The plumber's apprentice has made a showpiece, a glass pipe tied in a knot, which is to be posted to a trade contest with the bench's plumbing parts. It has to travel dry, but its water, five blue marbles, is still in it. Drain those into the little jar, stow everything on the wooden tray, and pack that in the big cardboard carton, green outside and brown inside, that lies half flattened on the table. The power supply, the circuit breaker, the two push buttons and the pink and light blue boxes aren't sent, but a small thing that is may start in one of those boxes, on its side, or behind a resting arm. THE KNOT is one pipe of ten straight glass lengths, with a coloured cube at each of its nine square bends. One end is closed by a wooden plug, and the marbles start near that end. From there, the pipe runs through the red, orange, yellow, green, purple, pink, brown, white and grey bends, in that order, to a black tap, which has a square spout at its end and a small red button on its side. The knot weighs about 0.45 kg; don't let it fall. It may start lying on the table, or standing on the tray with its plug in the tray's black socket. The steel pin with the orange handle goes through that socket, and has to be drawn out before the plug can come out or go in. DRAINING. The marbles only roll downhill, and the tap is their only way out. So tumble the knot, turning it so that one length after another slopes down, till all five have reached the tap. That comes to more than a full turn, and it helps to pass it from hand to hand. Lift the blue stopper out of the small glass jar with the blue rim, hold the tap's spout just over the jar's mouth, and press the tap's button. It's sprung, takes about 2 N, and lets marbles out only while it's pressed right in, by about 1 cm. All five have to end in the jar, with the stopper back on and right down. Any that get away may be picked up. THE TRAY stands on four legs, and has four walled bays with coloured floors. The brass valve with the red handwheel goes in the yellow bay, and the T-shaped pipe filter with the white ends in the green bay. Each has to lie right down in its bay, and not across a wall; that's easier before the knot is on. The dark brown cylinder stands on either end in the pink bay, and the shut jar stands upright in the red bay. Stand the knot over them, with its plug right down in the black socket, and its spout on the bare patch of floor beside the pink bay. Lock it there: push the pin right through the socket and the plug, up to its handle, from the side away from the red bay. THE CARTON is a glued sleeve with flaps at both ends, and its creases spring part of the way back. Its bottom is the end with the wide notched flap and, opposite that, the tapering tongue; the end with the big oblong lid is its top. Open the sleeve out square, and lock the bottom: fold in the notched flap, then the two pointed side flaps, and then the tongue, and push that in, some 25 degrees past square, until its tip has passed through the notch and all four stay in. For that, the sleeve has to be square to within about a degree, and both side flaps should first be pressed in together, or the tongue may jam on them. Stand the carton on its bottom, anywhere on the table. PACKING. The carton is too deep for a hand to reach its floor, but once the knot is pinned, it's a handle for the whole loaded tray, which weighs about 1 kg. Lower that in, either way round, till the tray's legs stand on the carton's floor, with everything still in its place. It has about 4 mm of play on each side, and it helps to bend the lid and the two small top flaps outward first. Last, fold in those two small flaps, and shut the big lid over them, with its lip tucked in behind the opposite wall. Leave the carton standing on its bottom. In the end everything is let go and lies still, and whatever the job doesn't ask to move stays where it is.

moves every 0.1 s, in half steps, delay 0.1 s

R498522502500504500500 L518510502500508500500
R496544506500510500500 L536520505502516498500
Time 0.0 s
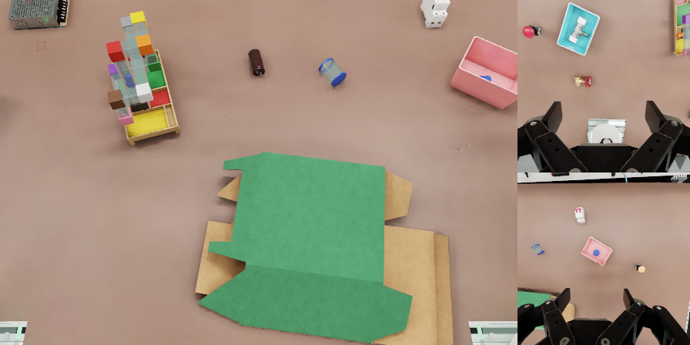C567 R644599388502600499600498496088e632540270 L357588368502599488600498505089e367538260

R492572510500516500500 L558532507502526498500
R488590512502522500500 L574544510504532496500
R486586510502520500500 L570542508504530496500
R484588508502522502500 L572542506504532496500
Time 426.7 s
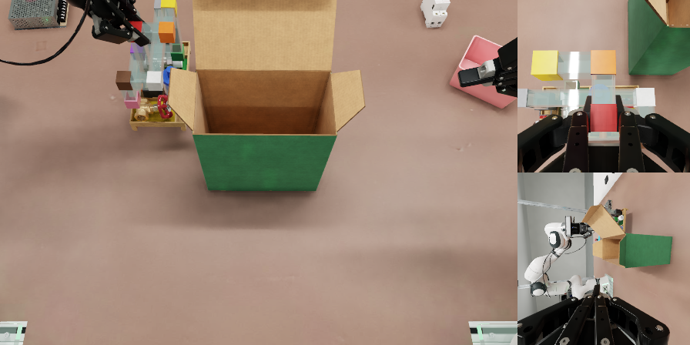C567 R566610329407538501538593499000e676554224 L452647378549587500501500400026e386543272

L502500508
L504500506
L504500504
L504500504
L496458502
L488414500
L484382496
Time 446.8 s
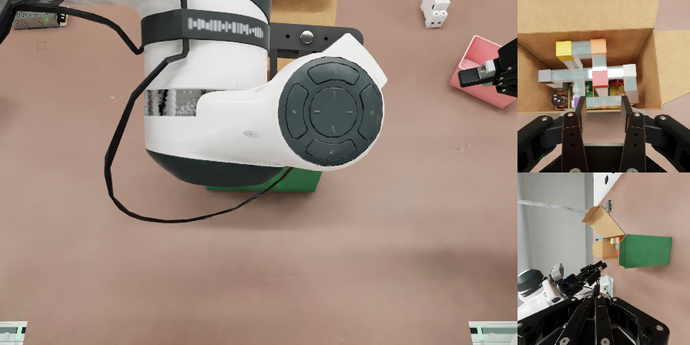C567 R566610329407538501538593499000e676554224 L511633329499588548600505493041e401545263

Re490494498 L478444506470526521500
Re488492498 L480450516465530523500
L482456518463530523500
L480466518462532519500
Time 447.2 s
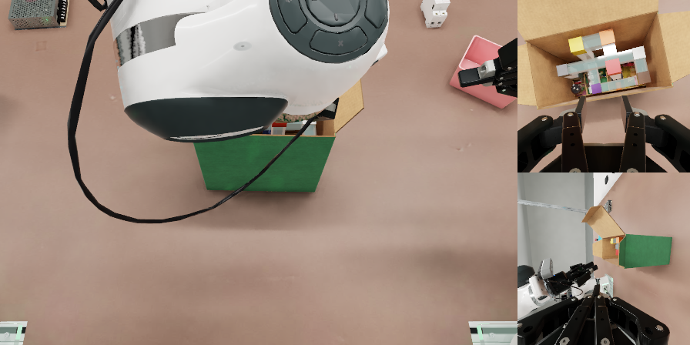C567 R566610329407538501538593499000e676554224 L505624328494594534596514476041e398544263

L482474518460534515500
L478488522458534509500
L473498525458536505500
L469506527458536501500
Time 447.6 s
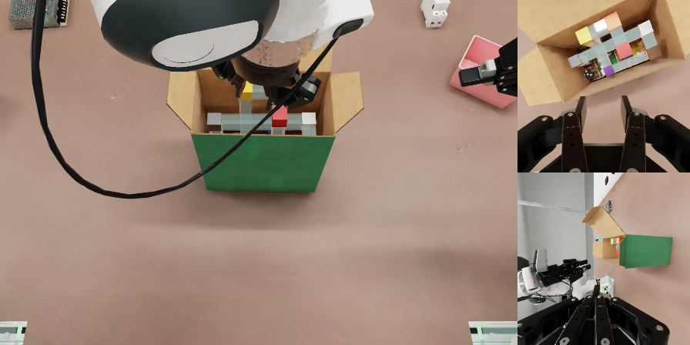C567 R566609329407537501537593498000e676554223 L499620329493598516589514456041e396544265

R500504502 L465508527458536497500
R500506504 L465506525460536491500
R498506504 L463504525462536485500
R498506504 L459500525464536479500
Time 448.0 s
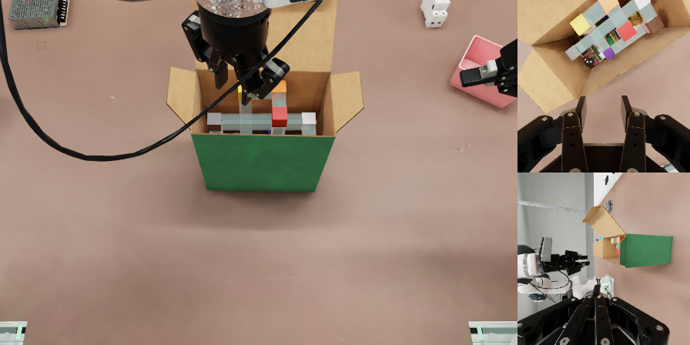C567 R566609329407537501537593498000e675554223 L492621332498600497579500438041e393544268

R500506504 L453500523466536477500
R500504504 L446500519471536473460
R500502504 L440500515475534471460
L438500511481532466460
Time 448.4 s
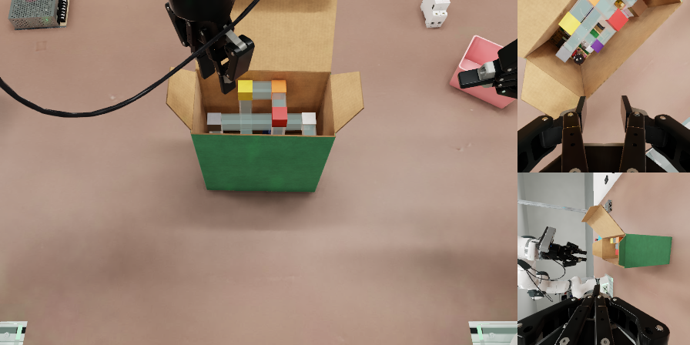C567 R566610329407538501538593499000e675553223 L486621336510597479564477426025e389543270

R500496504 L436500511485530464476
R500494504e490494500 L434500511491528460491
R500494504e490494498 L436502515495526458500
L436504517501524456500
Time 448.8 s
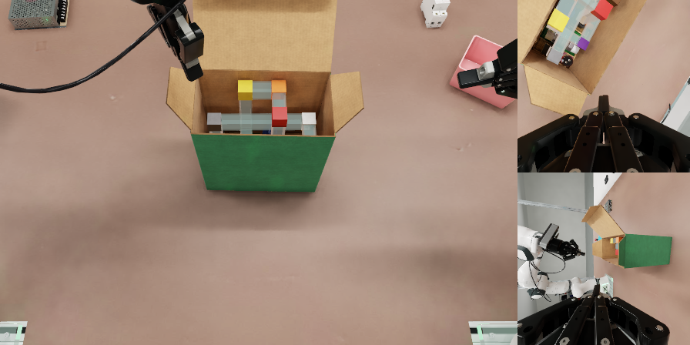C567 R566610329407537501537593499000e674553223 L478620337526591468544459420000e384541267

L438506517505522456500
L440506517509520454500
L442506515511518454500
L446512513517514454500
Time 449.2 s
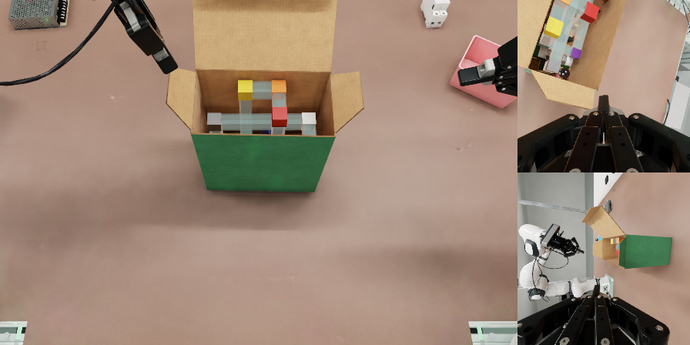C567 R566610330407538501538593499000e674552223 L470620340545582465522452415000e380539262

L450516513523510456500
R492518508500500498500 L458528509529506459500
R482538518 L464536505533504463500
R469562529500500494500 L472542501533502467500
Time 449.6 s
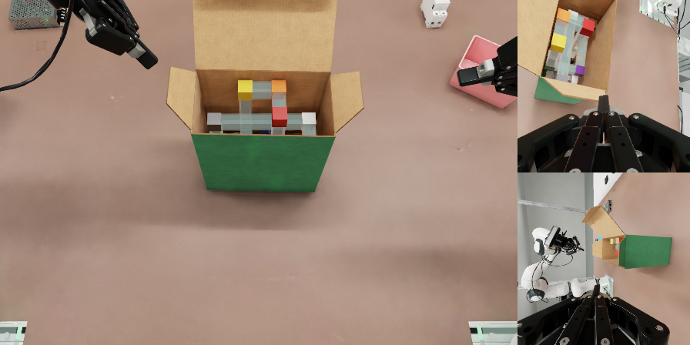C567 R566611330407537501537593499000e672551225 L464622343562573472506459409000e377538256

R459582541500502490500 L476544497533500473500
R455584543500502490500 L480538498529500477500
R451586547500502490500e448458603 L482536498526500479500
R451584547500500490500e438460603 L484532500526500479500
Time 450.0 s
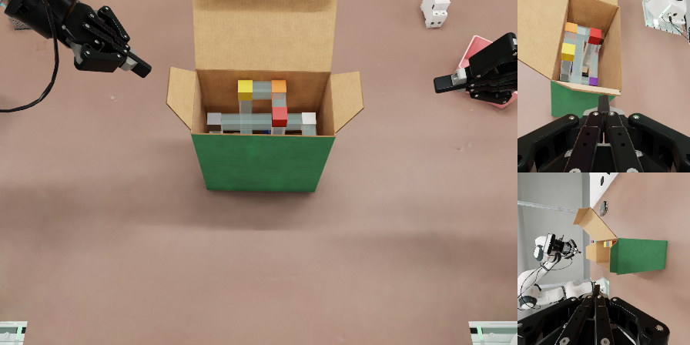C567 R561621334408540502540592499000e667546234 L461628344573566482500473404000e375537251

R453586549500502488500 L486532502526500479500
R453586547500502488500 L488536502526500479500
R455578541500502490500 L490534500524500479500
R459568535500500490500 L494532498522500480500
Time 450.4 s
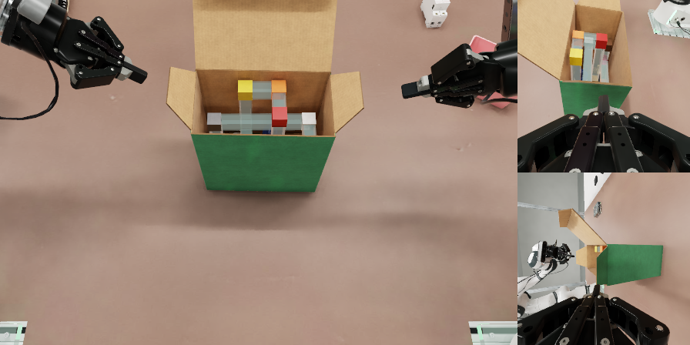C567 R554633340410543502543590498000e657541246 L459633345582557491498487401000e375537250

R471550527502500492500 L498522498516500488500
R476538521502500494500 L506524498514500490500
R476528515 L514524498512502490500
R478522510 L518526498510502490500
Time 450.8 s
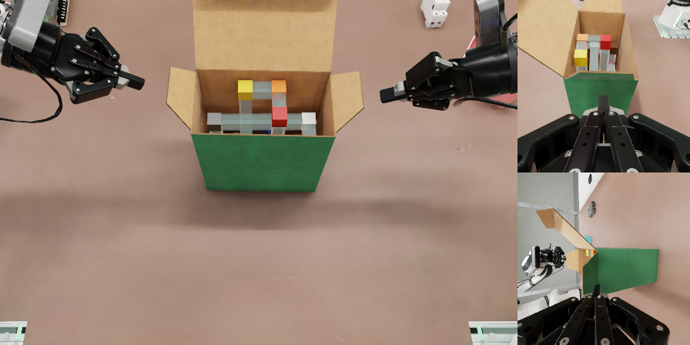C567 R550640343411546502546589499000e649539254 L458636345586551496498497400000e374537250

R482518506 L516528500508502494500
R488512502 L518528502
R492506502 L522528504
R494502500 L526526507
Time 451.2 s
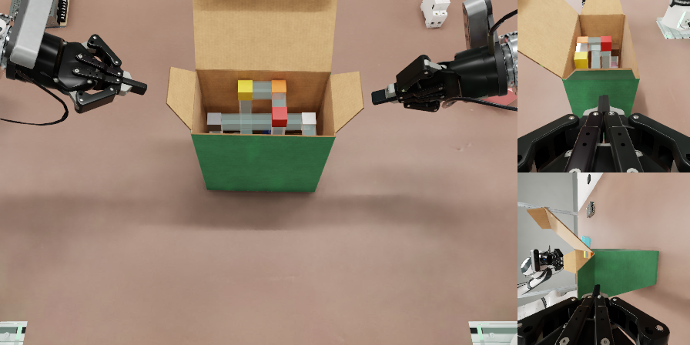C567 R548642343412547503547588499000e646539256 L458638344587549499498501400000e375537250

R496498500 L528528507498502498500
R496498500 L528526507
R496498498 L524524507
R496498498 L520520506
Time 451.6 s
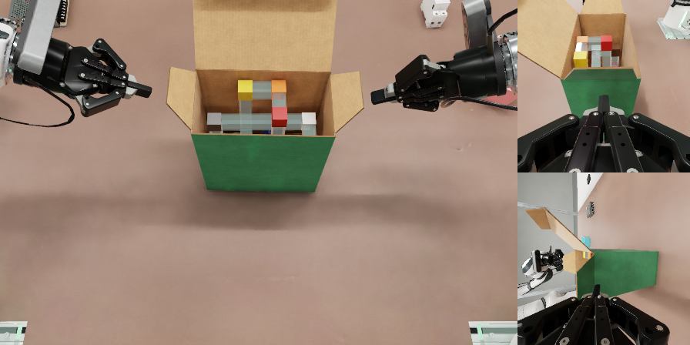C567 R548642344412547503547588499000e645539257 L460640344588548499498501400000e375537252

L518514508
L518510508
L518510508
L518508508
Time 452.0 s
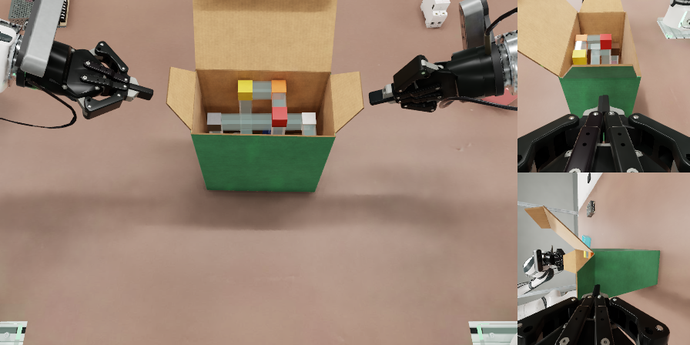C567 R547642343411546502546589499000e646539257 L460641343588548499498501400000e375537253

L516506510
L512504508
L506502506
R500496498
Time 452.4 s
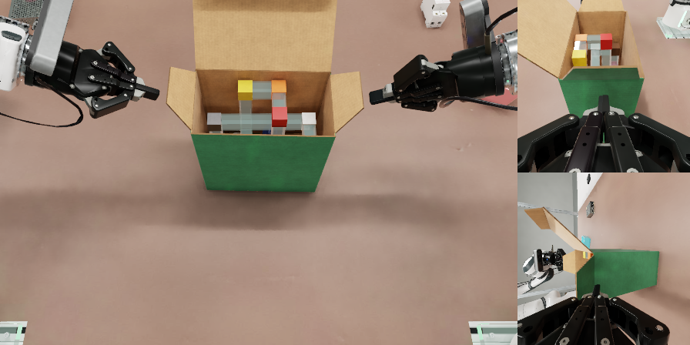C567 R547642344412547503547588499000e646539257 L462642344588548497497500400000e376537255

R500496496
R500496496 L496496498
R500498496 L496496498
R500498496 L496496498
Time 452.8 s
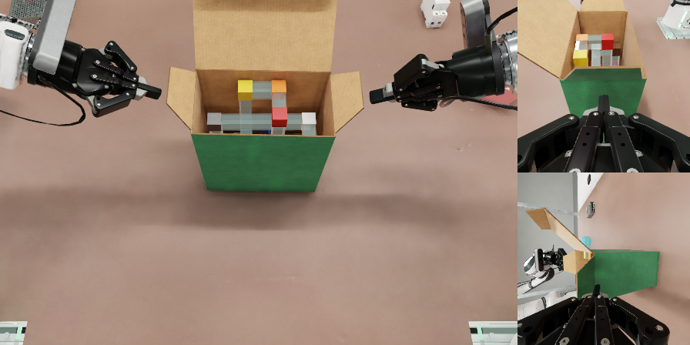C567 R547642344411546503546589499000e646539257 L463643345588548497497500400000e376537256

R500502496 L496496498
R500502496 L496496498
R502504496 L496496498
R502504496 L496496498
R502504496 L496496498
L496496498
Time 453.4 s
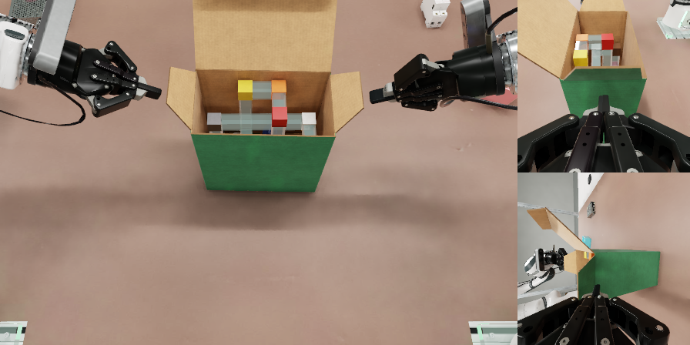C567 R547642344411546503546589499000e646539257 L463643345588548497497500400000e376537256

L496496498
L496496496
L498498496
L498500494
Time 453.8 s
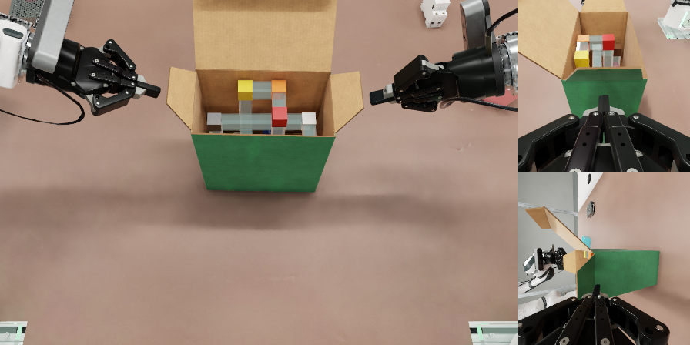C567 R547642343412547502546589499000e646539257 L462642345588548498497501400000e376537256

L498502494
L498504494
L498504494
L498502494
L500500496
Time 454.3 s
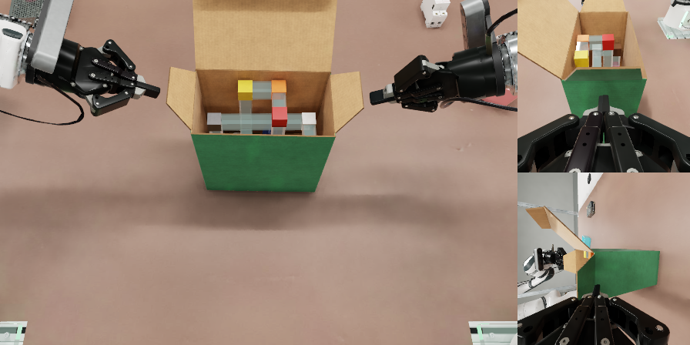C567 R547642343411546502546589499000e646539257 L462642345588548498497500400000e376537256

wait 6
R484498502 L514500498
R468498501500500498500 L530500499500500502500
R444496503500500496500 L550498497502500504500
R424496504500502494500 L568498501502498506500
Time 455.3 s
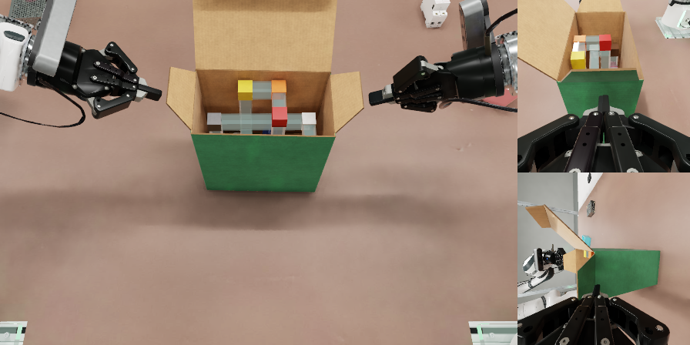C567 R546642342412547502547588500000e646539257 L464642343587549497496501400000e376537255

R410498510498502492500 L580496506500496508500
R406506514496504490500 L586498510500496508500
R406518520496504486500 L588506514498496510500
R406532522496504482500 L588514518498498510500
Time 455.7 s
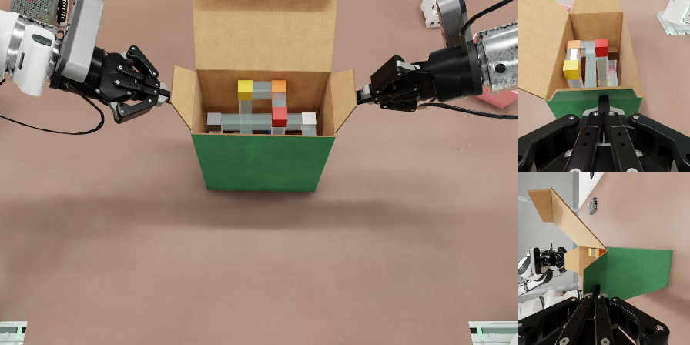C567 R535639341413549502549587501000e642538258 L473642341585553498496503400000e378537254

R410538522494504482500 L584520520496498510500
R414540522494504482500 L582526520496500510500
R436534521496504486500 L564524519496500506500
R452528519496504490500 L548522519496502504500
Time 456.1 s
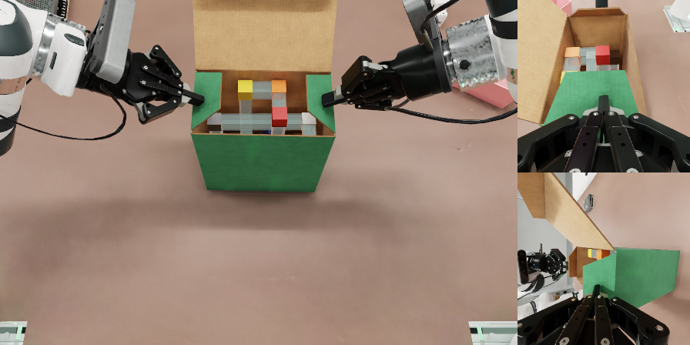C567 R526642342416555502555584501000e634538260 L481642341582557500498503400000e380538256

R488512522496504500500 L518512510496502508500
R517498524496504510500 L494502504496500514500
R543482529496506520500 L472488495496500522500
R565466531495504528500 L454472487497500526500
